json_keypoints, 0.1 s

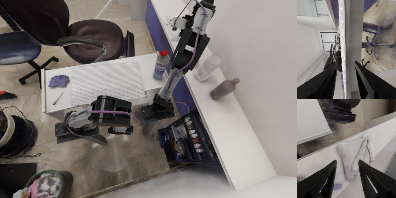R 394 -452 248, 59 6 -81, 79 -26 55, 50. L 110 9 4, 97 -16 -17, -17 1 -99, 39. Camera -209 -23 780, 35 -21 -91, -25 -96 13
{"right": {"points": [323.6, -458.7, 345.3, 366.3, -442.6, 229.0, 421.5, -460.7, 267.7]}, "left": {"points": [-6.9, 28.7, 24.0, 104.8, 9.3, -25.1, 114.8, 8.8, 33.2]}}

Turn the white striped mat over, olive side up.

{"right": {"points": [323.8, -458.7, 345.4, 366.3, -442.6, 228.9, 421.9, -460.8, 267.9]}, "left": {"points": [1.9, 29.3, 19.6, 114.8, 9.6, -27.0, 123.1, 8.2, 32.5]}}
